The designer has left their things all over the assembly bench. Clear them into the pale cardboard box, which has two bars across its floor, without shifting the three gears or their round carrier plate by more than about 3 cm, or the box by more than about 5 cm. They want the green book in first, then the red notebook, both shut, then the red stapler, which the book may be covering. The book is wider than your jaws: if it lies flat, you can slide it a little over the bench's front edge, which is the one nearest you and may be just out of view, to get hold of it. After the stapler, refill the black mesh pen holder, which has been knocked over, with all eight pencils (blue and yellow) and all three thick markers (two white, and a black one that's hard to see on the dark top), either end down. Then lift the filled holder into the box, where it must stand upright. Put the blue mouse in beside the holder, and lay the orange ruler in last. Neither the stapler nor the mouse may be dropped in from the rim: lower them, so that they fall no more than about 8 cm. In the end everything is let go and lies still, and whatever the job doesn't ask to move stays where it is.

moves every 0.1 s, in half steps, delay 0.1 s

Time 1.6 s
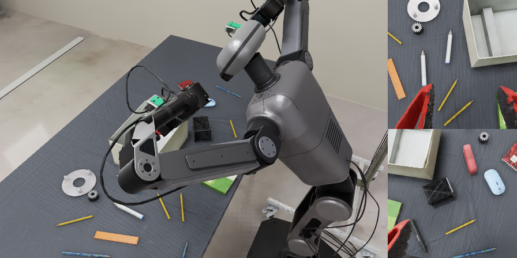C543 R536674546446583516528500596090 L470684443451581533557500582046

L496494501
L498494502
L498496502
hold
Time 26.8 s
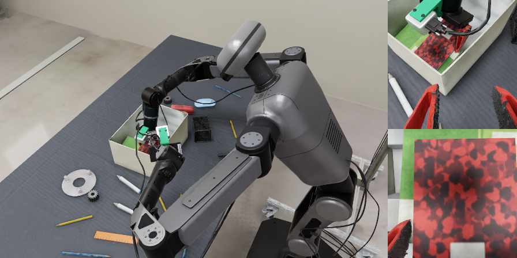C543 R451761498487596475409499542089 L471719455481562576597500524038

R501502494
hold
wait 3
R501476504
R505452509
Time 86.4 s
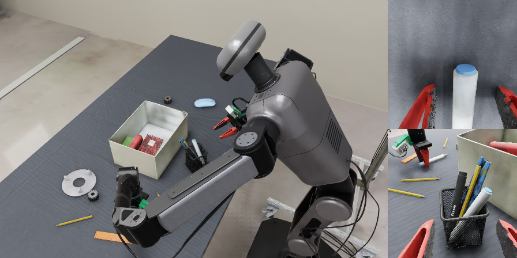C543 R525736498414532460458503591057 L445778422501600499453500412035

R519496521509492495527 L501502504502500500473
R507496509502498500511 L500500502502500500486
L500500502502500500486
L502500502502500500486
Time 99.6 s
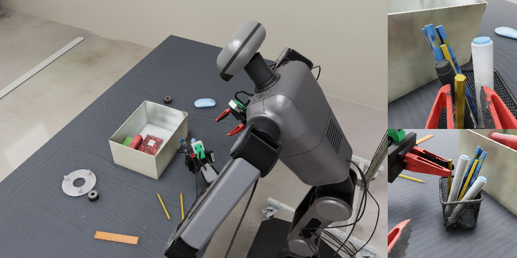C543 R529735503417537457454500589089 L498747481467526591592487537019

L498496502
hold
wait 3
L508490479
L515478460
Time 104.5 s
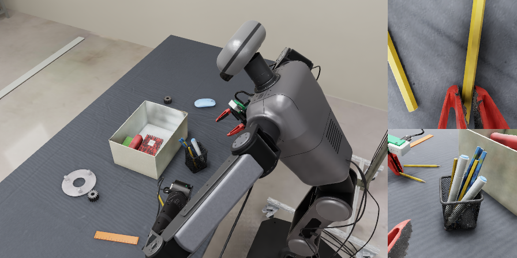C543 R529735503417537457454500589089 L486778424496597525599501511007

L507430517504518515495
L493412531506534536495
L499420544508552550495
L501434555510564560495
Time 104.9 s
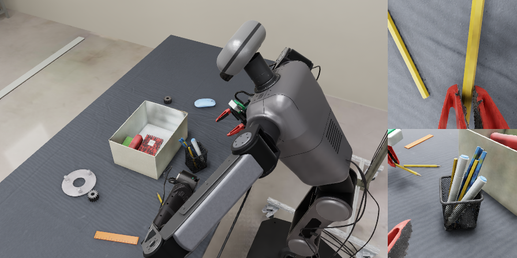C543 R529735503417537457454500589089 L486766426485595526598517495007

L515444559508566560495
L525452555505564558495
L530458554501564557495
L530464550498560559495
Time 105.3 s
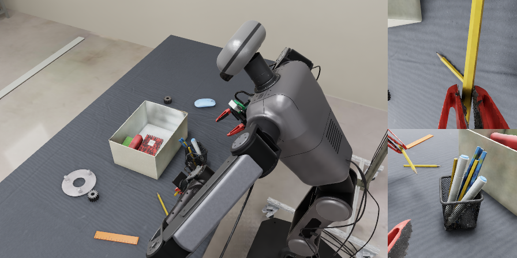C543 R529735503417537457454500589089 L484755436461583540573555458007

L531468546494558560495
L534474542490554561495
L533472544490554561495
L535470548490554561495
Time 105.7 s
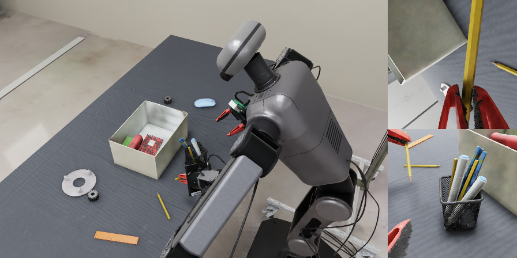C543 R529735503417537457454500589089 L487746446445560558507573432007

L530462554489552565495
L528454563489552567495
L529434584491554565495
L530418600491556567495
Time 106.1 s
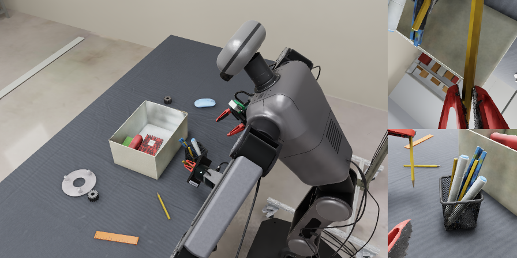C543 R529735503417537457454500589089 L492737457447540575447553434007

L527406608494552562495
L525400607499548557495
L519418582501536541495
L513438555504522527495
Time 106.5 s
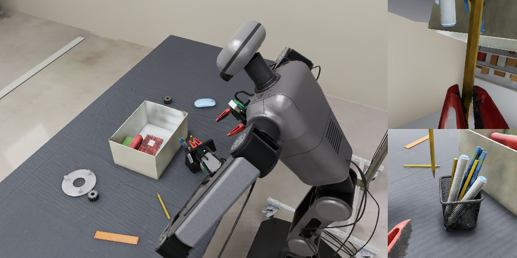C543 R529735503417537457454500589089 L496724475461529588412517456007

L510464528504512513495
L506482511504504503495
L503490505
L504492503
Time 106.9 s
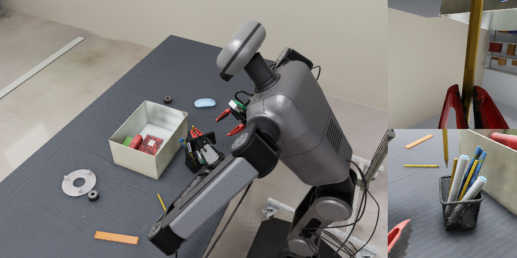C543 R529735503417537457454500589089 L497719480465525590408509462007

L504492503
L504494503
L504496501
L502496500
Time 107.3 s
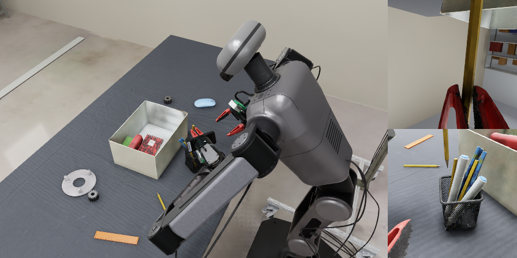C543 R529735503417537457454500589089 L498718480465525591408510462007

hold
hold
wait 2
L506516501
L510534502
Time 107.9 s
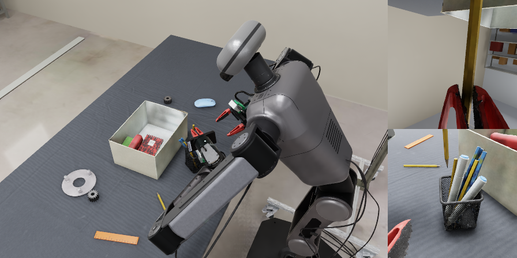C543 R529735503417537457454500589089 L498718480466524591408510462007

L512562500
L512578500
L511586498
L509586497
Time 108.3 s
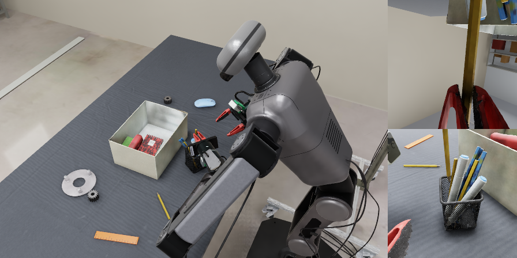C543 R529735503417537457454500589089 L500727482466522592407510464007

L507584497
L507584497
L505568497
L505554497
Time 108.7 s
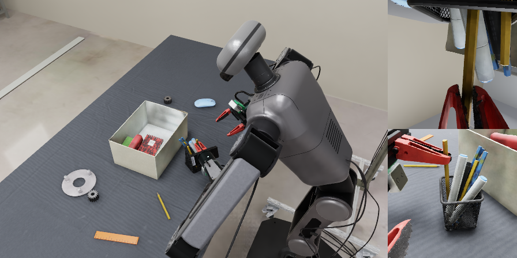C543 R529735503417537457454500589089 L501741482466523591408510463007

L502528498498500500514
L502514498498500500514
L502504500500500500510
L502504500
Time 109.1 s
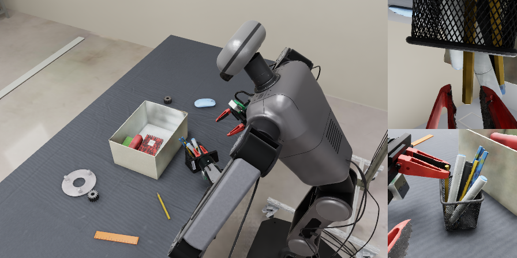C543 R529735503417537457454500589089 L501745482466524591408510463018

L502506498
L500506498
L500506498
hold
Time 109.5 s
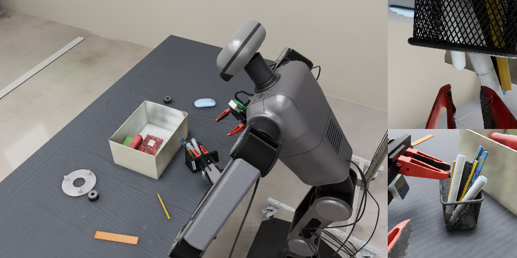C543 R529735503417537457454500589089 L502745482466524591408510463018

hold
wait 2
L507490483
L514482466
L506486440485500495500
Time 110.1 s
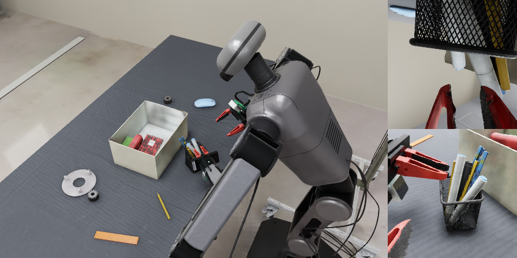C543 R529735503417537457454500589089 L502745480466524591408510463018

L495496422469500491500
L465510407446498485518
L439524401428496482518
L417526401426494484509
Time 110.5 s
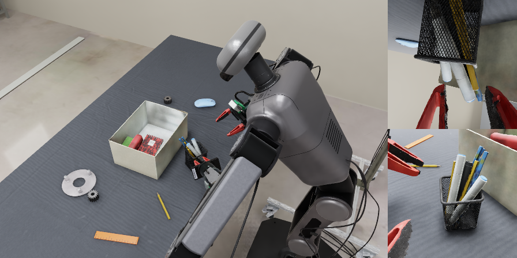C543 R529735503417537457454500589089 L502748465471553580409510460031

L405526403425494486500
L395526399423494485500
L388524402426496484500
L391514413436498481500
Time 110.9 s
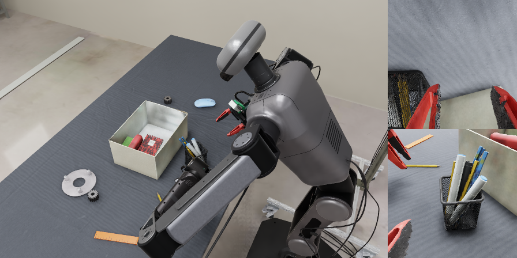C543 R529735503417537457454500589089 L492757445484589543410505456036

L401506423445498479500
L426498447462498486500
L448496469477498492500
L478496488491500494500
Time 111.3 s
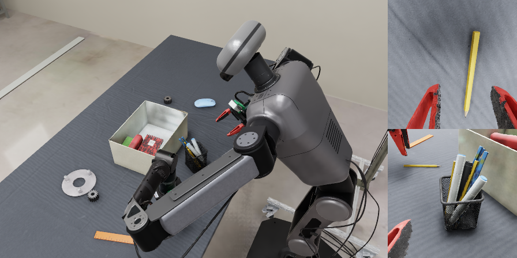C543 R529735503417537457454500589089 L475761428499600503411501454036

L488496498
L498496502
hold
hold
